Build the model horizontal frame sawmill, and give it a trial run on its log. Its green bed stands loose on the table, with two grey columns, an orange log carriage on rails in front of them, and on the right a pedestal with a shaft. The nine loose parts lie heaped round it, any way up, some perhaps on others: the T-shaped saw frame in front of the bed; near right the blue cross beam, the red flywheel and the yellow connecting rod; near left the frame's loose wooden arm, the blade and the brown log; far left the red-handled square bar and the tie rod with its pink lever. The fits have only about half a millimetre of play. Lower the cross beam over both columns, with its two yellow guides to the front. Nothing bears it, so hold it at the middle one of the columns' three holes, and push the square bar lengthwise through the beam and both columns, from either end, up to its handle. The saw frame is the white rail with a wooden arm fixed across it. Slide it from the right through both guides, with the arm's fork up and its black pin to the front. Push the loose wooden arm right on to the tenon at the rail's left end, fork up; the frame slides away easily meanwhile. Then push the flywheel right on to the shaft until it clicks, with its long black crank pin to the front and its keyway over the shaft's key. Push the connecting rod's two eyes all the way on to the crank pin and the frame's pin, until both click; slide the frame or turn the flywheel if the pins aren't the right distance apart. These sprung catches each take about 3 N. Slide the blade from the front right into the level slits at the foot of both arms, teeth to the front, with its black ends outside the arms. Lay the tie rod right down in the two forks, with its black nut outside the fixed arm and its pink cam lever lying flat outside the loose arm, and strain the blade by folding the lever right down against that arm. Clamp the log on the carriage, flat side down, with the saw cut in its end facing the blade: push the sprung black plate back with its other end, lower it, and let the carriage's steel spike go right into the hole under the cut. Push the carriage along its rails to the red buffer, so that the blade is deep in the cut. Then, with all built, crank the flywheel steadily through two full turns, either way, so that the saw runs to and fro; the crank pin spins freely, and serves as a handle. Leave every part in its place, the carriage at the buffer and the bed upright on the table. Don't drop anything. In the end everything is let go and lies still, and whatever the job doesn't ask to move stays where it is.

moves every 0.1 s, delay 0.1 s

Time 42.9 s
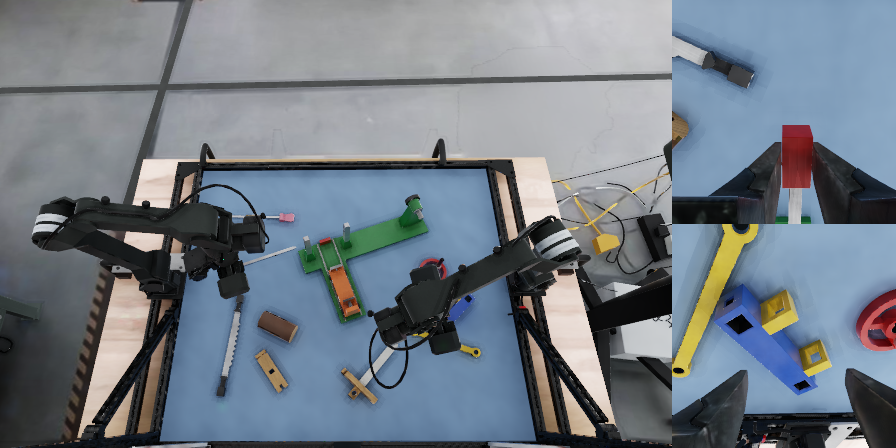C564 R563736305534592521472489595052 L441730332501600500468500595015

R499505485499482494500
R498510485499481494500
R498513487499483494500
R498512490500487496500
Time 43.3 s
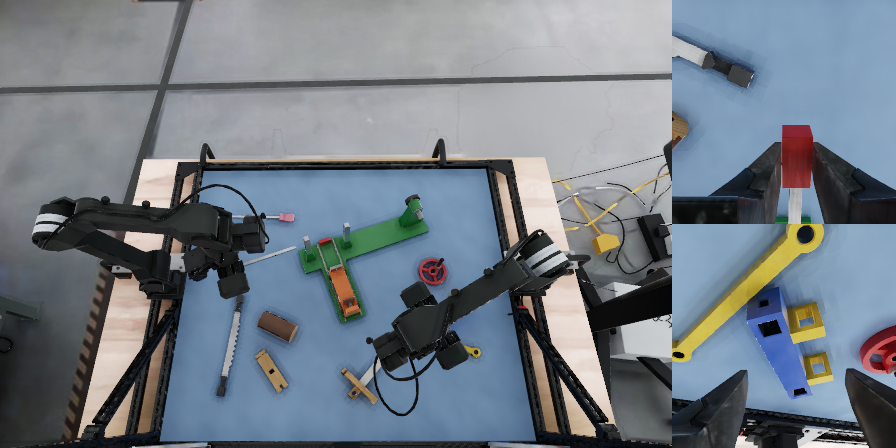C564 R563739300536589528448494585052 L441730332501600500468500595015

R498510492500490497500
R499508493500492497500
R500506496499495498500
R500505497499496499500
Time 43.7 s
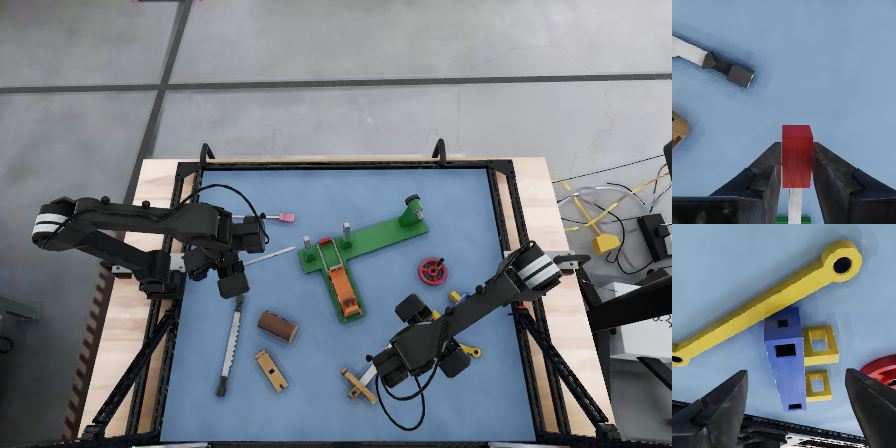C564 R562743297536587532439496579052 L441730332501600500468500595015

R499504497500496499500
R500504497500496498500
R500504497500496499500
R500504497500496499500
